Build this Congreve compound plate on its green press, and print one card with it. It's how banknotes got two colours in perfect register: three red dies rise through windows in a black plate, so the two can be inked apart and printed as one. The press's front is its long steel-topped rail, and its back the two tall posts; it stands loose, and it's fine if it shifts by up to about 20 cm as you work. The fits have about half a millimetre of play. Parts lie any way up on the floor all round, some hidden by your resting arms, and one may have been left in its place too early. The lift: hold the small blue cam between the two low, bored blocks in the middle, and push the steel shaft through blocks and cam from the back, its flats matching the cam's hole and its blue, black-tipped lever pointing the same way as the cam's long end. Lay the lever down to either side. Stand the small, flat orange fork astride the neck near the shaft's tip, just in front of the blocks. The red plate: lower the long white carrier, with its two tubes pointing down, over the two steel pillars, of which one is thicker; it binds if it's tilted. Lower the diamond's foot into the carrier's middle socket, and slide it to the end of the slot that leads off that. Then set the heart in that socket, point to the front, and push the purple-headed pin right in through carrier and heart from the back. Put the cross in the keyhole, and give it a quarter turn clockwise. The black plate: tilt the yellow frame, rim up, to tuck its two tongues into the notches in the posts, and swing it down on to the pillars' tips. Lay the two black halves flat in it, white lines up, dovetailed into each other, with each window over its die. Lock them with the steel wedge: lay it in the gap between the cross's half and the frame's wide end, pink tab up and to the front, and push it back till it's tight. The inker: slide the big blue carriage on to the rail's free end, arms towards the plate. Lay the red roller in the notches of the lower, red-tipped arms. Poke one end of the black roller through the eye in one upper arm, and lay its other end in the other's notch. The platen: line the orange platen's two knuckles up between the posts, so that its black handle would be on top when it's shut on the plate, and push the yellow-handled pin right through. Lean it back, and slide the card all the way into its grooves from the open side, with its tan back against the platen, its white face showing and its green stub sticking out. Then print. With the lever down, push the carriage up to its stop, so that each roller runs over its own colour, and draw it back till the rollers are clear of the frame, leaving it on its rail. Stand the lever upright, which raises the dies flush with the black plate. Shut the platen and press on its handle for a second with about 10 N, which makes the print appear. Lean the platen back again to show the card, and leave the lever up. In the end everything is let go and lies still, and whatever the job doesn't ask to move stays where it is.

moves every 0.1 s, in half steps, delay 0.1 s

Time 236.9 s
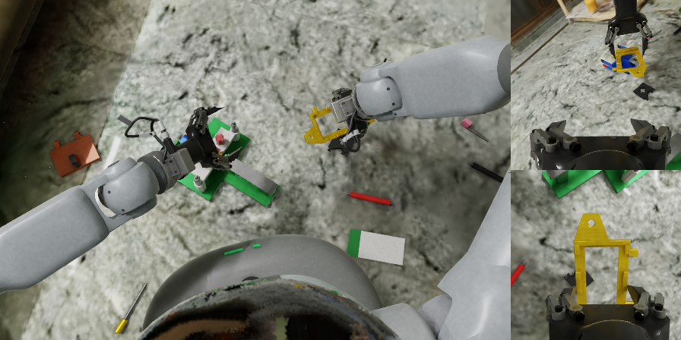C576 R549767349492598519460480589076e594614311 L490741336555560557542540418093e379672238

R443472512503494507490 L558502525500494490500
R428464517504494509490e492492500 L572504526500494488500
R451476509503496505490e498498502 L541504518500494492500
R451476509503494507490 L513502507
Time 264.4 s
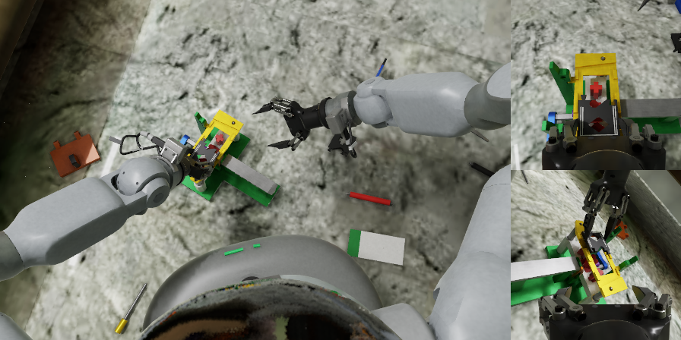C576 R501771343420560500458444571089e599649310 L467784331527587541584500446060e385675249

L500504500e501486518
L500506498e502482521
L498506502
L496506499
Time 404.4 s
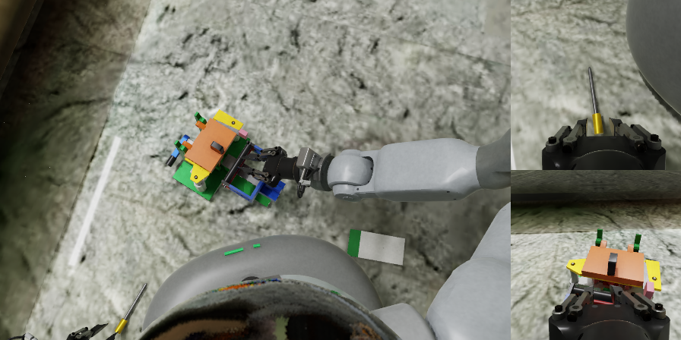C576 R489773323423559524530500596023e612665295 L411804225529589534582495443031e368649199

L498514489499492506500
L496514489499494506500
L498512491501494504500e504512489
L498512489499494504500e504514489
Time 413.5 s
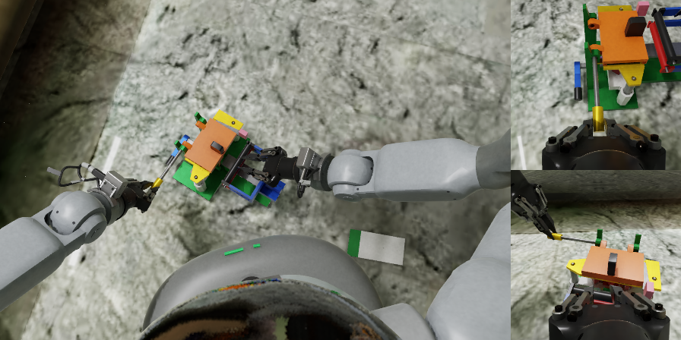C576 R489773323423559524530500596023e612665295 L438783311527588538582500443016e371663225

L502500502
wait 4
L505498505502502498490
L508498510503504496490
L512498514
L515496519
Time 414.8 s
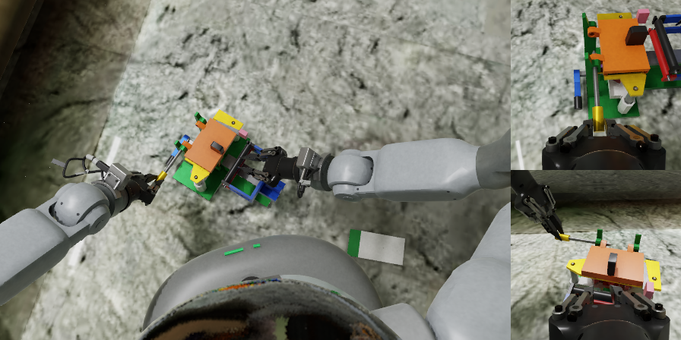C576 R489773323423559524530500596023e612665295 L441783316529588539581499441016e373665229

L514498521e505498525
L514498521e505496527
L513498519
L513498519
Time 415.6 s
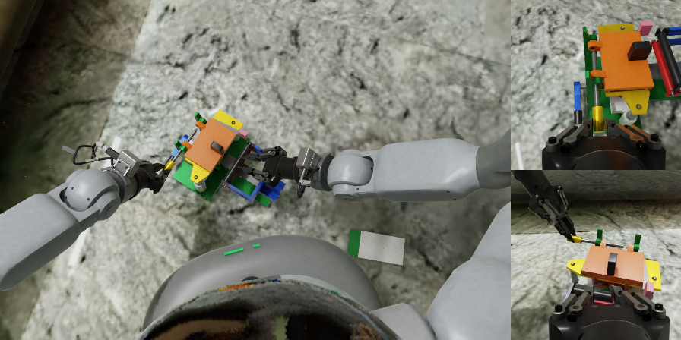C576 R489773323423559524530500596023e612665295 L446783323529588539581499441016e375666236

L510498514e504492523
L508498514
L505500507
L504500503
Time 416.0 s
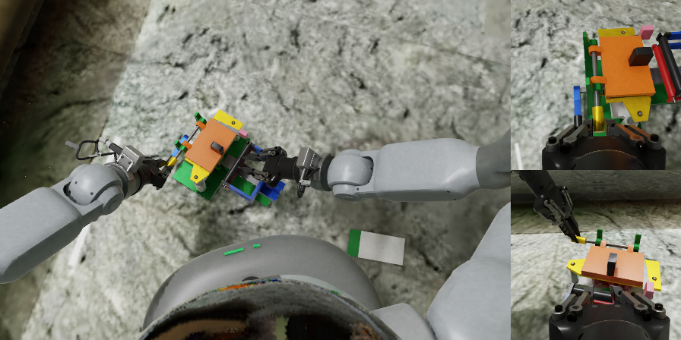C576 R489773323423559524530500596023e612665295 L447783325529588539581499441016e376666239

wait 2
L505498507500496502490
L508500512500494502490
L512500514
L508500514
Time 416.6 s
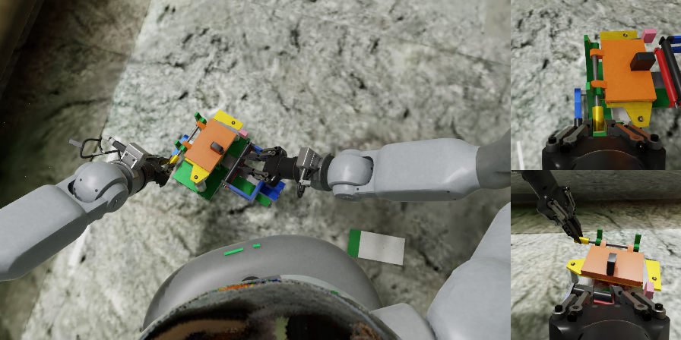C576 R489773323423559524530500596023e612665295 L448783326527588539582500443016e377666240

L506500511e504490521
L506500511e503488525
L506500513
L506500513
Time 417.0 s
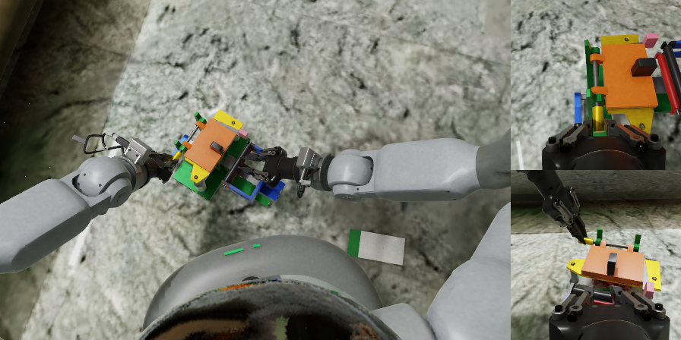C576 R489773323423559524530500596023e612665295 L450783329527588539582500443016e378666244

L504500509
L501500504
Le502490513
Le502490513
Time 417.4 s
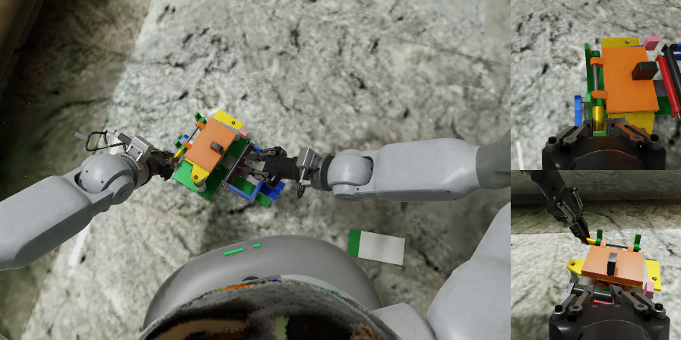C576 R489773323423559524530500596023e612665295 L450783330527588539582499443016e378666245

hold
hold
hold
L502500502502500502514
L502500502502500500508
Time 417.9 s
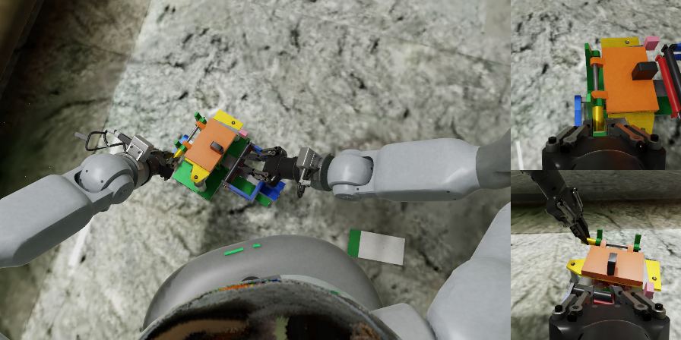C576 R489773323423559524530500596023e612665295 L450783330527588539582500443016e378665246

L500500502500500500506
L496502497
L494502497
L496500499
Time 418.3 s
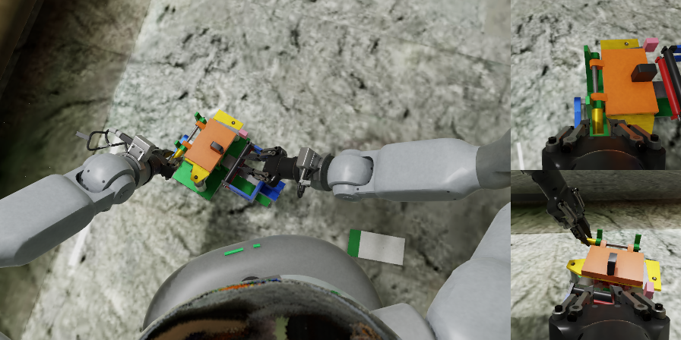C576 R489773323423559524530500596023e612665295 L451783330527588540582500443023e378665246

L493494495
L491486492
L488478488
L486472487
L485468485
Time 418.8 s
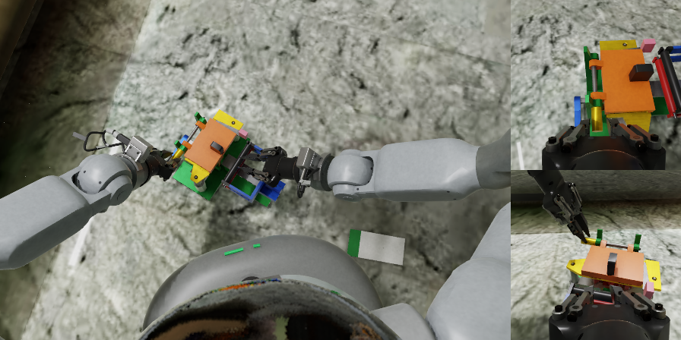C576 R489773323423559524530500596023e612665295 L450779329527588539582500443023e377663245

L485464483e482464488
R528496489499498494500 L492470486509500496500e482470478
R555494478497496485500 L498480487518500489500
R571492470495498481500 L498492477517498487500
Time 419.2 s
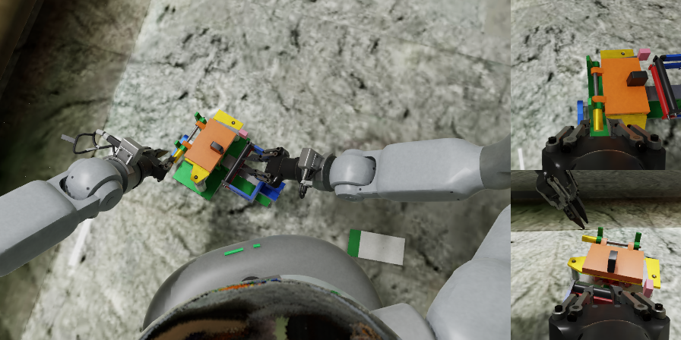C576 R492773322425562523529499596023e614663294 L449772328530585544582501443023e374658241

R569496468497498483500 L508496477516498489500
R567504466496498487500 L517498485518498489500
R569510466496498487500 L521502484517500487500
R547508478498500491500 L507504485509500494500
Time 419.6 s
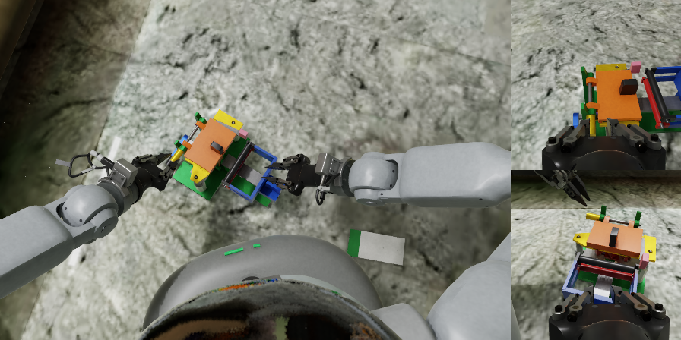C576 R506773316432570520527498596023e621656289 L452770326537574556583501444023e372659235

R545508478497500493500 L510508488509498494509
R556512472498498491500 L521504494516498489509
R571518467498498489500 L529512487516498489506
R547512476499500494500 L514512490509498494500
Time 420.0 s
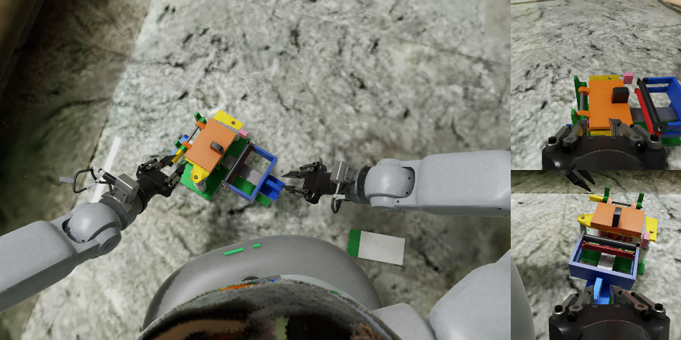C576 R516775311436575519526498597023e626652285 L457770325542565564583500445031e372662233

R545512476497500493519 L518512493511500494507
R552516471497498493519 L524510500516500491507
R567522466498498491514 L534516494517500487505
R547514478499500494500 L515514495509498494500
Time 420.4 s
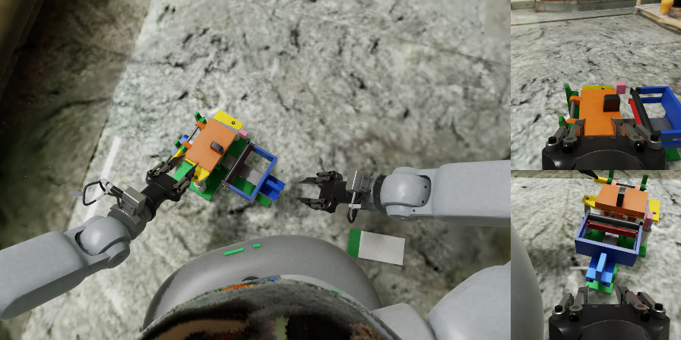C576 R526777306440578517525497597040e630650280 L462770325546554570584500445037e375667233

R545516476497500493516 L513518496509498494500
R553518469497498493516 L522512504516498491500
R568524464496500491512 L526518501518500489500e527552495
R549518477497500493500 L512514502511500494500e518536491
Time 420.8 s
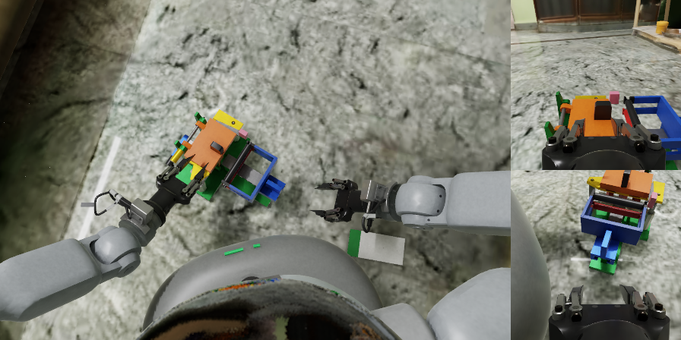C576 R536780301443581516524498597055e633647276 L468772325549542576584500446037e378674234

R547518478499500494516 L505516507511498494500
R556522474498500491515 L512508514516498489500
R569528466496500489511 L516518511516498489500
R547520478499500494500 L503516507511498496500
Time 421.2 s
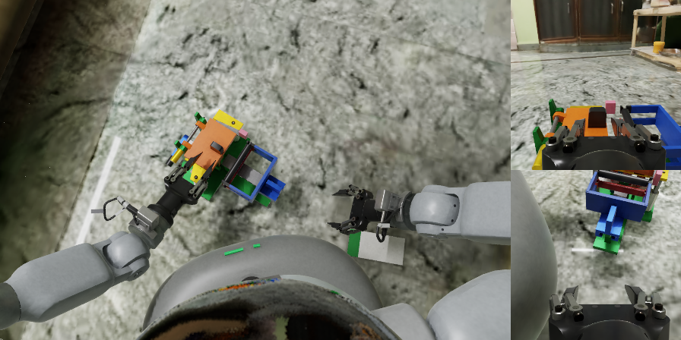C576 R546784296447584515523498597070e635645272 L472773327552530580584499446037e383681234

R547520476499500494516 L495512503e508520479
R556526472498498491516 L492504500e501512472
R567530466496498489512 L492504499
R545520478497500493500 L492504499
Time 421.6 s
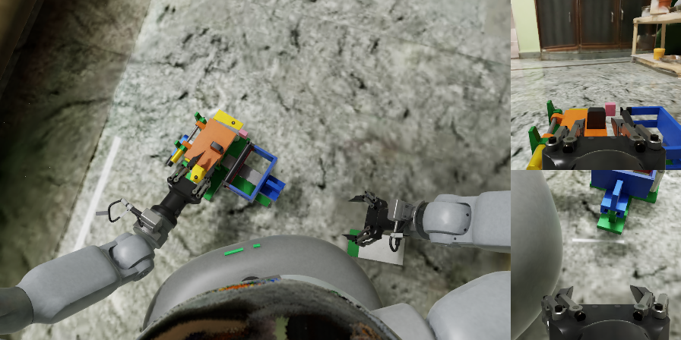C576 R556788291451586513522497598085e637644269 L473774328552526582585500447037e386686232

R545522478497500493505 L496504497
R554528473498498491500 L496504497
R567534466496498489500 L496504497e500506480
R545522478498500491500 L496504497e500508476
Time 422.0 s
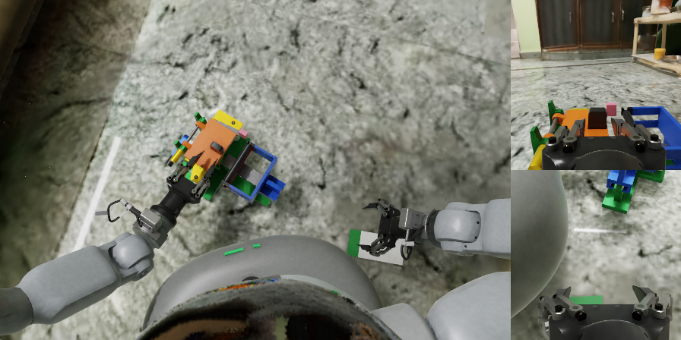C576 R566793286456589511521498598091e637644268 L473774328552526582585500447037e386686231

R543526479498500491500 L493504497
R550534475498498489500 L493504497
R557538468496496487500 L495504495
R539528477498498491500 L497504495
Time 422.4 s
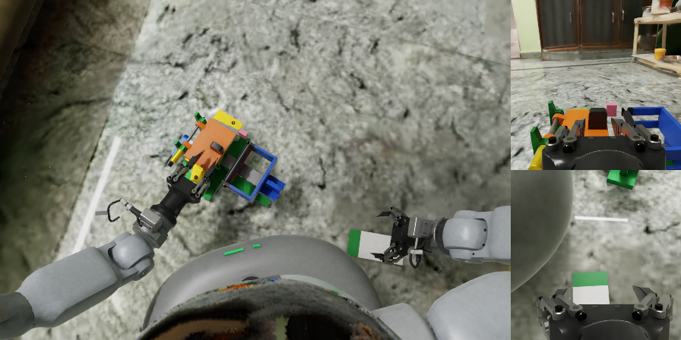C576 R575799281462592509520498598091e637645268 L472774329551526582585500447037e386687228

R527528485498498491500 L494504497e501506482
R521530488498498489500 L494506497e502508478
R516528489498498489500 L493506497
R512522490497498493500 L494504497
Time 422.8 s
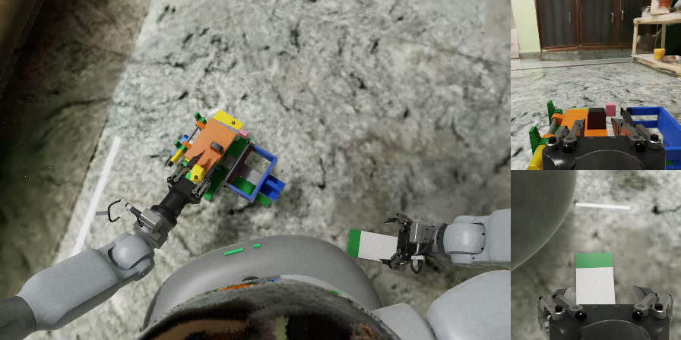C576 R581804278468594508519498598091e636647270 L473774328552526582585500447037e386688226

R512518492497498495500 L494504497
R511516494497498493500 L494504497
R510516492497498493500 L494504497
R507514493 L494504497e501506482
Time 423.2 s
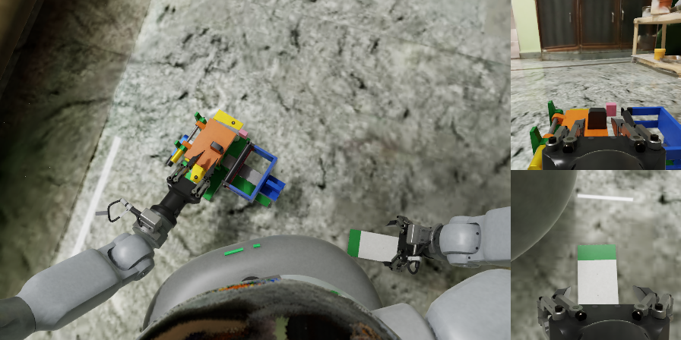C576 R583807277472596506518499598091e635649272 L472774328551526582585500447037e387688226

R509514494499498496500 L494504497e502506480
R509512494 L496504497
R505508497
R504504499 L498502498
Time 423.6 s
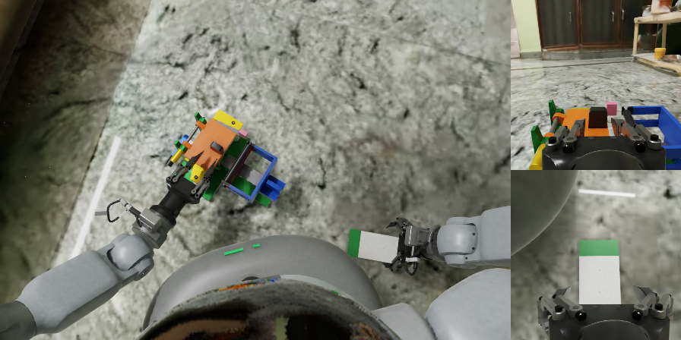C576 R584809276474596505517499599091e634651273 L472774328551526582585500447037e387689224

L498502498
hold
L498504498
L498504498
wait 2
L504508511
L510512520502502500500
L514508523
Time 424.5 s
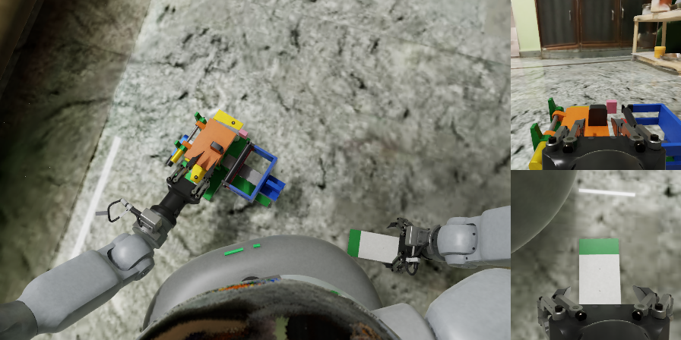C576 R584810276474596505517499599091e634651273 L473775329552527581584500446037e388690224

L508504520
L507504516e513514496
L509504516e513514494
L508504514
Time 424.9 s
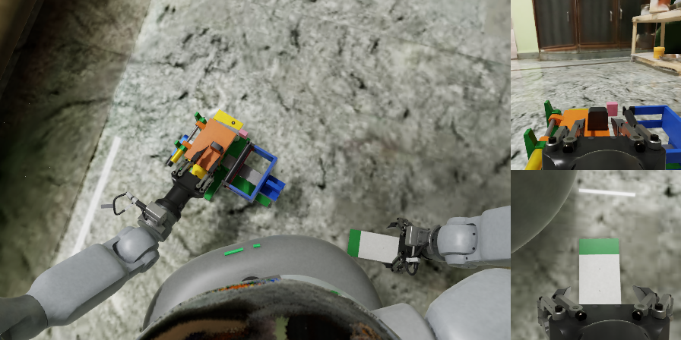C576 R584810276474596505517499599091e634651273 L475776332552526581584501446037e390693226

L504502509
L503502507
L502500509
L506500509
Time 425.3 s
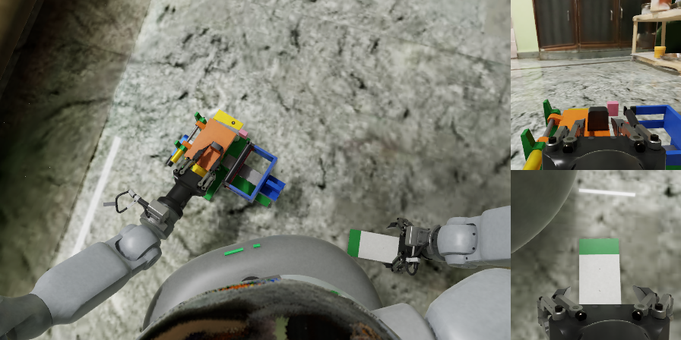C576 R584810276474596505517499599091e634651273 L476777334552526581584501446037e392694226

L504500509e507510493
L503500507500500500463e506508491
L500500502500500500463
L502500500500500500470
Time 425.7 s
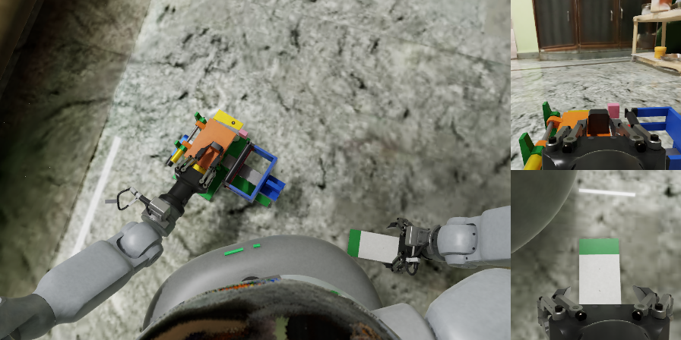C576 R584810276474596505517499599091e634651273 L476777335552526581584501446031e393695225

L500500500500500500470
L500500500500500500470
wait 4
L498490502492500488490
L495480503482500474490
L491476504481500472490
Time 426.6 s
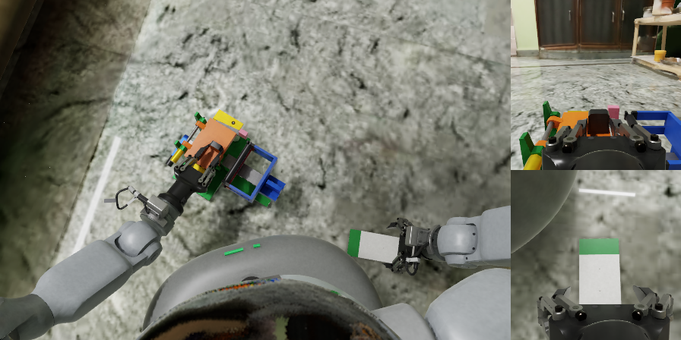C576 R584810276474596505517499599091e634651273 L476776335554526580584493446031e392694225

L491478504481500472490
L489478506481500470490e492496486
L488478508481500472490e495498485
L486480508481500472490
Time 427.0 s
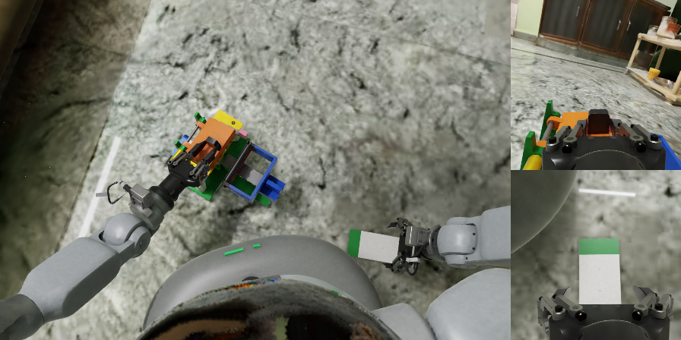C576 R584810276474596505517499599091e634651273 L474771337559525577580468449031e390692223

L486480508481500470490
L484482509481500470490
L484484509481500470490
L484484509483500472490
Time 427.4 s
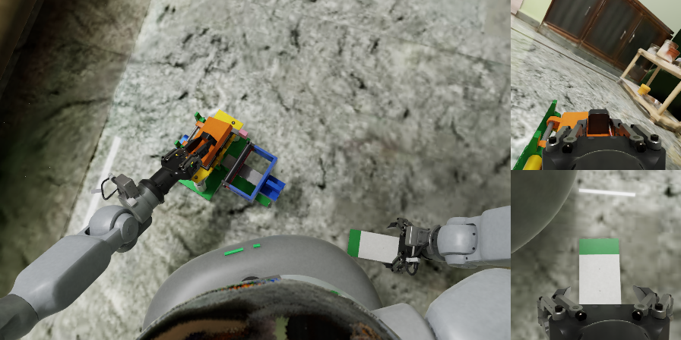C576 R584810276474596505517499599091e634651273 L471767338564522574570444456031e389692223

L482486511483500472490
L482486511481500470490
L479488512481500470490
L479490512481502470490
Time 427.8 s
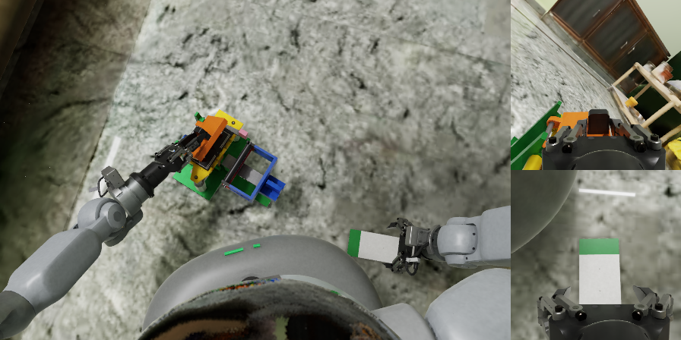C576 R584810276474596505517499599091e634651273 L468764340568518571556425465031e389692223

L479492512481500470490
L479494512481500470490e515514505
L479494512481500470490
L477496514481500470490
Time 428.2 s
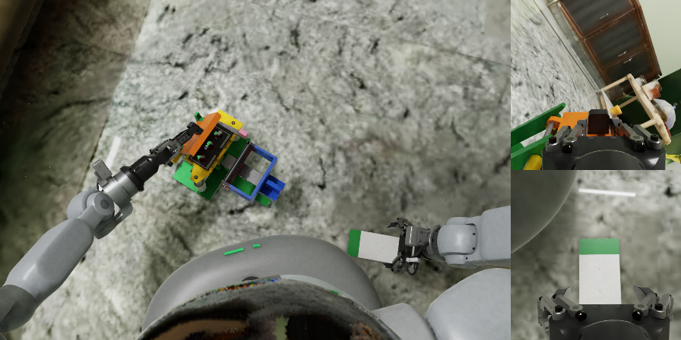C576 R584810276474596505517499599091e634651273 L464763343572512569538411476031e391694225

L477498512483500470490
L477498512481500470490
L477500514481500470490
L477502514481500470490
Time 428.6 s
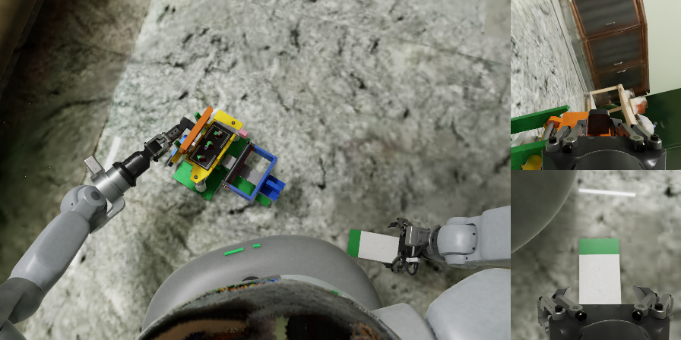C576 R584810276474596505517499599091e634651273 L460762345573505568517402489031e395696228

L477502514481500470490
L486502510489500482490
L488502508491500484490
L486502508489500482490
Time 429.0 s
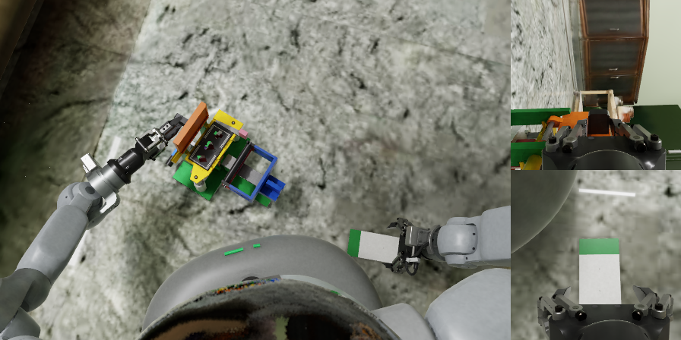C576 R584810276474596505517499599091e634651273 L457763347574500567500400500031e399698233

L486504510489500482490
L486504508489500482490
L486504508489500482490e512496533
L486504508489500482490e505484548
